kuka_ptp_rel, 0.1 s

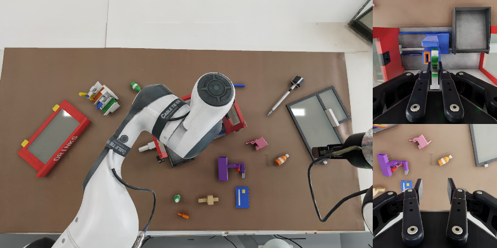R joints 10 -18 -4 -111 -2 93 3, 456 -361 340, -1 0 -100, 6 -100 0, 40. L joints -43 32 1 -68 -2 99 122, 557 -46 189, -3 -1 -100, -33 94 0, 12. Camera 451 20 890, 14 -2 -99, 0 -100 2

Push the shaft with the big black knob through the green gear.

R: GRIP(39.6)
L: PTP_REL {A1 -0.02, A2 -0.05, A3 0.05, A4 -0.44, A5 -0.04, A6 0.41, A7 -0.08}
L: GRIP(0.1)
